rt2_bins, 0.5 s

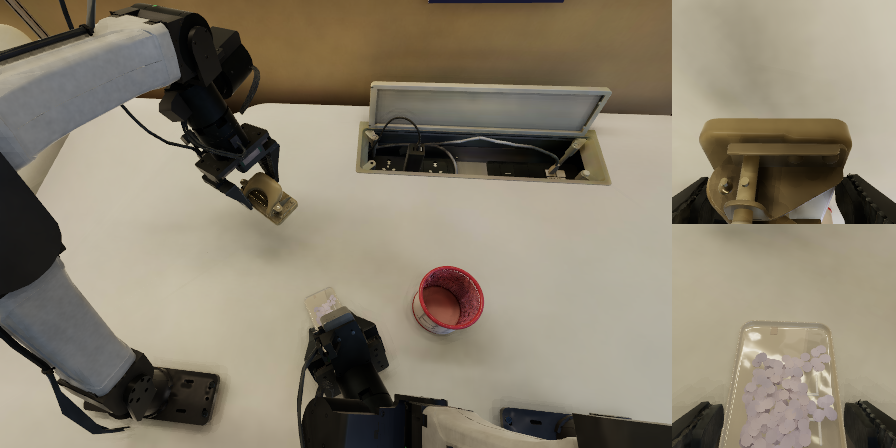R 123 43 15, 73 46 -51, 53 -85 0, 54. L 316 180 114, -20 -28 -94, 83 -55 -2, 51. Camera 50 2 566, 42 9 -90, 10 -99 -5

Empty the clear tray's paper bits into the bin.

0 127 127 144 130 127 128 212 128 128 128 128 128 128 223
